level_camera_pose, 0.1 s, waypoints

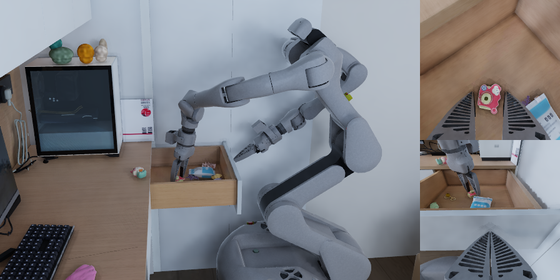R 126 822 1988, -81 57 -8, -10 1 100, 0. L -148 862 1874, -22 97 12, 51 1 86, 62. Camera 768, 0 34 94, 100 0 0
R531706747419557492490501600000 L463715719478597512551501586062

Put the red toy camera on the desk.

R531705747419558492490501600000 L463717719478597512551501586000
